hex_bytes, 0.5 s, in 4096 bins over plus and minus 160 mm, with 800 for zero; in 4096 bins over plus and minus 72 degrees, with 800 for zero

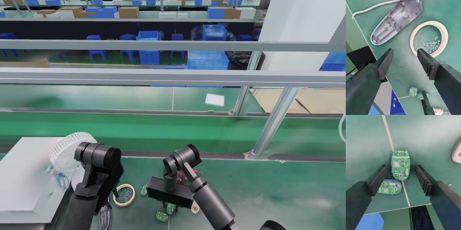R -9 723 261, 0 100 0, 97 0 -26, 45. L -227 656 258, 0 100 0, 33 0 94, 38. Base. Camera 742, 0 65 76, 100 0 0

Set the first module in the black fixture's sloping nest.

8057F981180080080ACAF80080080080080080099F800800800
